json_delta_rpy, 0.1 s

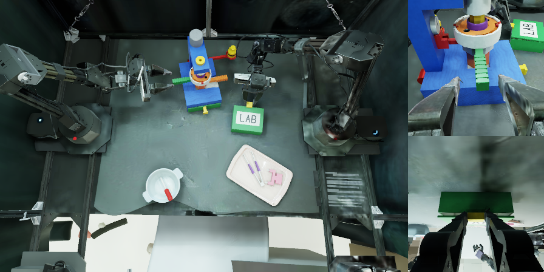R 99 -163 47, -69 8 -72, -11 -99 -1, 22. L 153 138 129, 19 -95 -25, -98 -20 -1, 41. Camera -300 20 983, 27 -1 -96, 1 -100 1

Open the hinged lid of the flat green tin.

{"right": {"position": {"x": 0.4, "y": -3.0, "z": 0.1}, "rotation": {"roll": 0.3, "pitch": 0.1, "yaw": 0.5}, "grip": 0.25}, "left": {"grip": 0.62}}
